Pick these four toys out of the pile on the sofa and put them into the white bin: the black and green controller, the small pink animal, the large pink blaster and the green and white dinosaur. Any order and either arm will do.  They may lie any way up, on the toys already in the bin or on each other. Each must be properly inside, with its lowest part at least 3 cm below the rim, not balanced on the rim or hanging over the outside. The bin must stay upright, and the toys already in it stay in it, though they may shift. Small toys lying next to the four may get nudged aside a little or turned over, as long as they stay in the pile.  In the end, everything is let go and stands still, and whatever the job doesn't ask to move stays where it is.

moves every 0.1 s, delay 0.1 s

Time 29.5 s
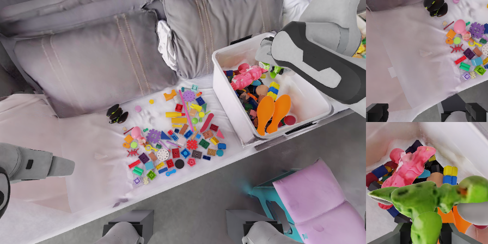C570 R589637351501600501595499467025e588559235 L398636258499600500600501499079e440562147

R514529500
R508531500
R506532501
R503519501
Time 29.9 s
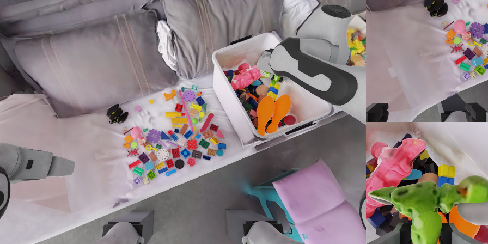C570 R594651352501600500595499468025e590561238 L398636258499600500600501499079e440562147

R501516500
R500516499
R500521500
R500513501
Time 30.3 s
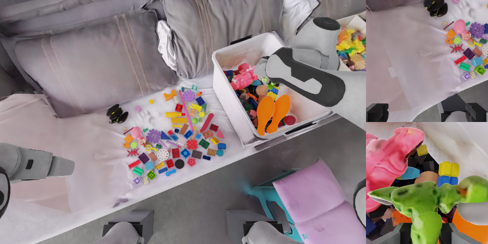C570 R595659352501600500595499468025e590562241 L398636258499600500600501499079e440562147

R500507501
R500507500
R500511500
R500510500
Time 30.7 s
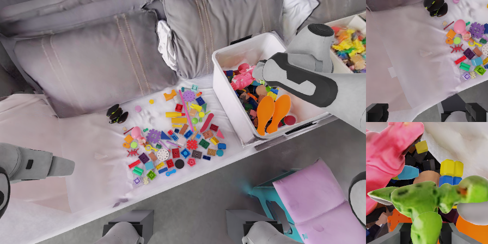C570 R595663352501600500595499468025e590564242 L398636258499600500600501499079e440562147

R500506500
R500506500
R500508500
R500508500
